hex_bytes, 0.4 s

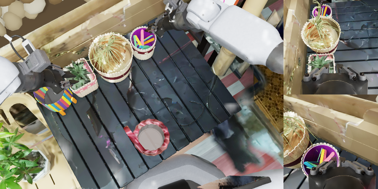R 19 937 525, -55 80 25, 47 4 88, 7. L -214 837 291, 39 88 28, 51 5 -86, 20. Camera 1036, 0 96 28, 100 0 0

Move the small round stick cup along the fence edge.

7E57FC832800800800FFF800800800800800800C4E
